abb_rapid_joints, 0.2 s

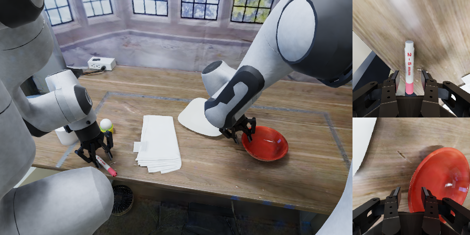R joints 18 25 2 -125 -37 134 4, 507 -148 52, 1 -44 -90, 0 -90 44, 36. L joints 36 11 -15 -151 -15 144 -68, 340 342 34, -19 -29 -94, 84 -54 0, 38. Camera -120 -2 703, 73 13 -67, 17 -99 0
T_ROB_R: MoveAbsJ [17.7,24.6,1.6,-124.7,-37.1,133.9,3.9], vmax, fine, tool0;
T_ROB_R: g_MoveTo 35.9;
T_ROB_L: MoveAbsJ [36.2,10.9,-15.4,-150.9,-15.3,143.8,-68.0], vmax, fine, tool0;
T_ROB_L: g_MoveTo 37.8;

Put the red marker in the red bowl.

T_ROB_R: MoveAbsJ [15.6,14.0,2.6,-129.5,-31.9,130.9,-3.1], vmax, fine, tool0;
T_ROB_R: g_MoveTo 35.8;
T_ROB_L: MoveAbsJ [36.1,12.4,-15.5,-151.7,-15.0,146.3,-67.2], vmax, fine, tool0;
T_ROB_L: g_MoveTo 37.7;
